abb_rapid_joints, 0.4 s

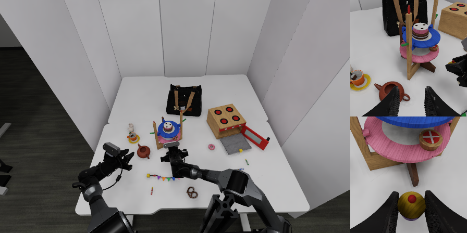R joints 56 130 -98 -63 45 87, 393 105 116, 77 12 -63, 20 -98 5, 28. L joints 39 65 -38 -75 63 107, 303 305 255, 77 -46 -44, -51 -86 -1, 26. Camera -129 78 961, 68 1 -73, 0 -100 -2
T_ROB_R: MoveAbsJ [56.4,130.5,-98.2,-62.9,44.9,86.9], vmax, fine, tool0;
T_ROB_R: g_MoveTo 27.8;
T_ROB_L: MoveAbsJ [38.6,65.4,-37.7,-75.4,63.5,106.7], vmax, fine, tool0;
T_ROB_L: g_MoveTo 26.5;

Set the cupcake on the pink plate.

T_ROB_R: MoveAbsJ [60.3,138.1,-110.8,-70.9,52.4,95.5], vmax, fine, tool0;
T_ROB_R: g_MoveTo 17.1;
T_ROB_L: g_MoveTo 26.9;
